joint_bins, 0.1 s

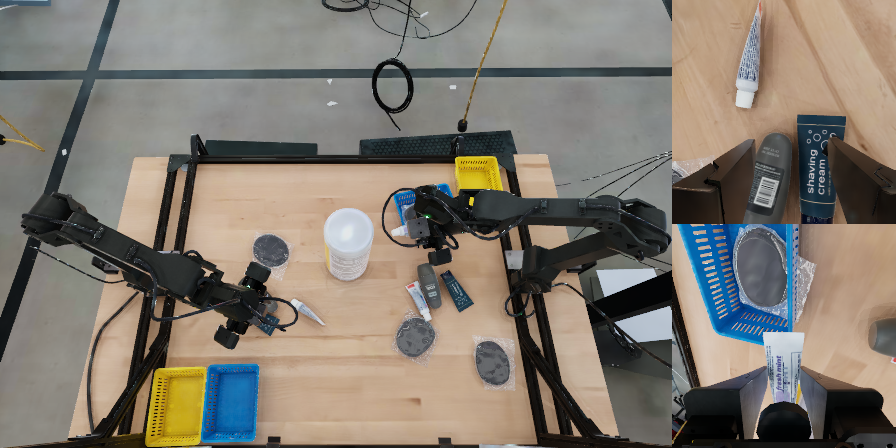R joints -16 75 48 -36 9 -33, 110 -178 107, 28 38 -88, -91 -19 -37, 29. L joints -22 74 45 -36 -9 8, -87 183 97, -1 -45 -89, -89 42 -20, 38. Camera -280 15 1011, 41 0 -91, -1 -100 0

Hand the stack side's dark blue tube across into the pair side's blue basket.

106 149 149 107 120 108 0 133 135 135 108 136 132 119
